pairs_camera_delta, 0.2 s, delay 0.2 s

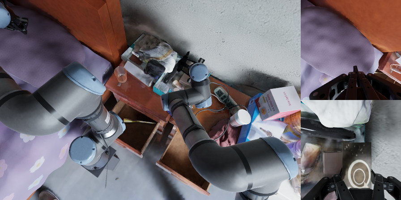R 251 -166 1116, 17 -16 97, 47 -86 -22, 67. L -563 -309 885, 2 15 99, 100 -6 -1, 0. Camera 1072, 0 -37 -93

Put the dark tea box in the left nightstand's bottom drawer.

R: position x=-17 y=+0 z=-70 rotation rx=+0.0 ry=+0.0 rz=+0.1 grip=-41 | L: position x=+0 y=+0 z=+0 grip=-1
